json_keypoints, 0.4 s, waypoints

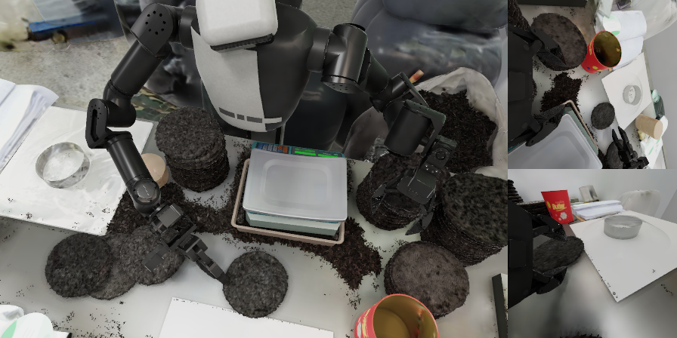R 475 18 60, 33 65 -68, -29 -62 -73, 64. L 261 446 246, 49 -22 -84, -39 -92 1, 92. Camera 718 193 1137, -51 -14 -85, -26 97 0
{"right": {"points": [435.7, -60.2, 142.4, 487.5, 43.8, 90.9, 463.1, -7.8, 29.9]}, "left": {"points": [202.0, 472.3, 347.2, 239.3, 394.3, 246.8, 282.8, 497.9, 245.3]}}

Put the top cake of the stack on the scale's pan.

{"right": {"points": [401.2, -112.0, 208.6, 443.8, -2.5, 157.8, 422.1, -60.2, 93.4]}}
